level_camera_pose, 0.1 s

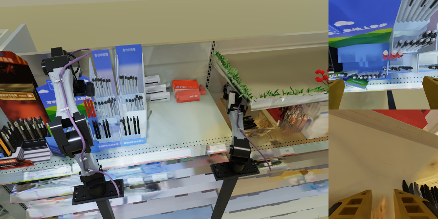R 551 957 1105, 79 61 -4, 21 -32 -92, 22. L -367 555 732, -7 87 49, 99 0 15, 93. Camera 1004, 0 66 76, 100 0 0
R638739526579561496521468408022 L408639433493587549599500515093

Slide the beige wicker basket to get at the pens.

R639737535576564511517496402022
